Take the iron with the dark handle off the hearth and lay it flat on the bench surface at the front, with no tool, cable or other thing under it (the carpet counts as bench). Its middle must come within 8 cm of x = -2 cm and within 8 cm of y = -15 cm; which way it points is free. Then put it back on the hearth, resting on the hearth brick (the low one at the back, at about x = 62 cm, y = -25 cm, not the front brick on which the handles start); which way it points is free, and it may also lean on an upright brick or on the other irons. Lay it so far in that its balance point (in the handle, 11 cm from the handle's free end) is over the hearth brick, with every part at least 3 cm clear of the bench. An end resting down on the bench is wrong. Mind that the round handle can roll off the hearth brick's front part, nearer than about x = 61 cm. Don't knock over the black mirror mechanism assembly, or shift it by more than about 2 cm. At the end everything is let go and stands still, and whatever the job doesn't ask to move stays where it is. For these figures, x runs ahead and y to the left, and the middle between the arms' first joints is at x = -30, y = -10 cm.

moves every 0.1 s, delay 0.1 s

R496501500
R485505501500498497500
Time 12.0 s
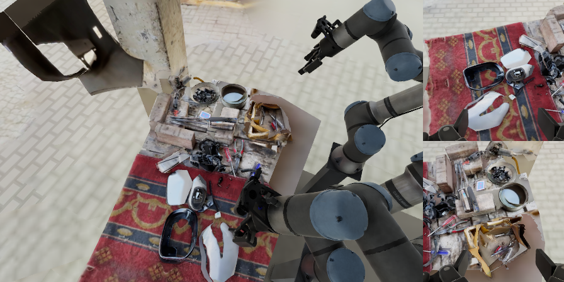C559 R589670435458588521546501589087 L514666288456587522545501589088

R468511501499496495500
R448520502499494491500
R428532503498492488500
R410546505497490485500
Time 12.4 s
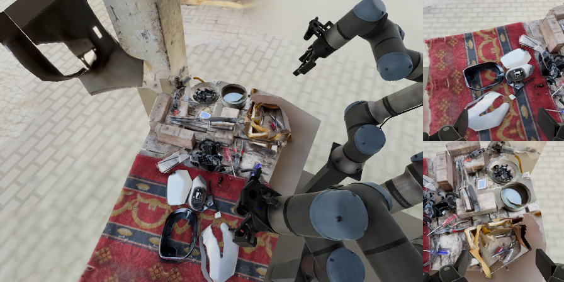C559 R580673435462590519543499590087 L514666288456587522545501589088

R396563505496488483500
R387581506496487481500
R412568505496489485500
R411581504496489485500
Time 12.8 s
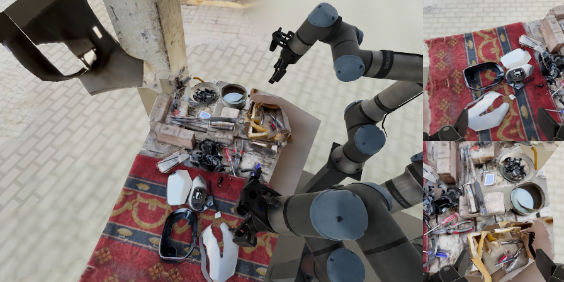C559 R556688437474596513534496594087 L514666288456587522545501589088

R412594504495489484500
R432577503496491488500
R430591503495490487500
R434601502495490487500
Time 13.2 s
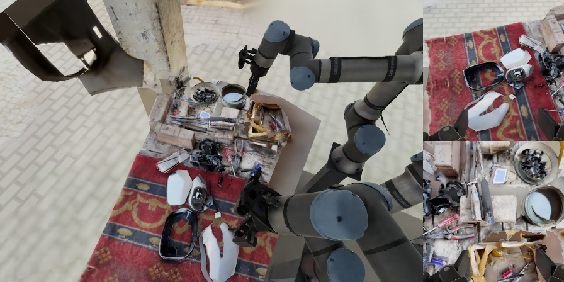C559 R537708438485598508525496597087 L514666288456587522545501589088

R436611501494490486500
R451589501496492489500
R459586500496493490500
R468574500496494492500
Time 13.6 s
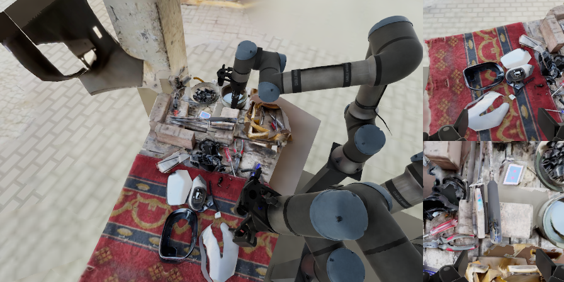C559 R523732438495600503517498598087 L514666288456587522545501589088

R475560500497495494500
R483542500498497496500
R490526500499498498500
R494514501
